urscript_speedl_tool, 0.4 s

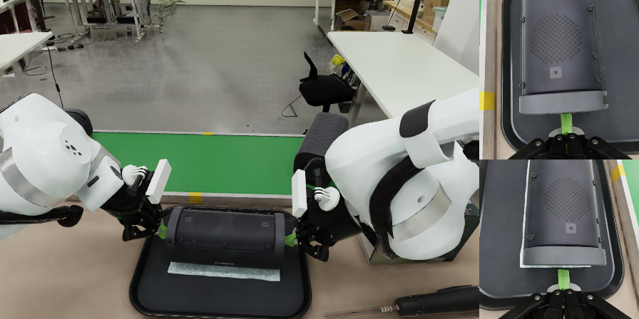R 110 522 401, -56 80 22, 8 -21 97, 0. L -152 520 419, 51 86 3, -8 8 -99, 0. Camera 576, 1 62 79, 100 -1 0

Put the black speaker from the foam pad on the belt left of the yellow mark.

speedl(in_tool([0.015, -0.002, 0.008, 0.00, 0.00, 0.00]), a=5) # right
rq_move(255) # right
speedl(in_tool([0.015, 0.001, 0.008, 0.00, 0.00, 0.00]), a=5) # left
rq_move(255) # left
